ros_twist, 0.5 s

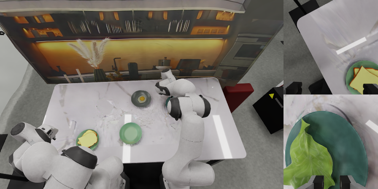R 623 -287 52, -32 -28 -90, 66 62 -43, 19. L 206 583 244, 0 0 -100, 87 -50 0, 78. Camera -94 -4 1219, 55 -1 -84, -5 -100 -2

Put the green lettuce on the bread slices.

right_twist: {linear: {x: -0.015, y: -0.013, z: -0.027}, angular: {x: 0.01, y: 0.00, z: 0.00}}
right_gripper: {position: 0.022}
left_twist: {linear: {x: 0.000, y: 0.000, z: 0.000}, angular: {x: 0.00, y: 0.00, z: 0.00}}
left_gripper: {position: 0.078}
